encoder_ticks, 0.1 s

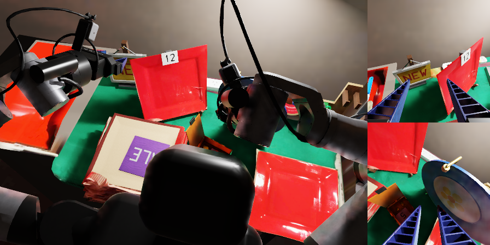R joints -117 -65 59 -117 -88 88 -42, 414 -69 233, 64 18 -75, 52 -82 25, 31. L joints -101 117 -67 -125 84 45 48, 468 300 290, 89 -16 -43, -18 -98 0, 69. Camera -76 -40 843, 55 13 -83, 24 -97 0
721,1304,2721,713,1046,3054,1572,31,904,3384,1290,627,3009,2565,2599,69

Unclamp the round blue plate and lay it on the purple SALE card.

728,1242,2658,759,971,3045,1391,30,904,3384,1290,627,3009,2565,2599,70
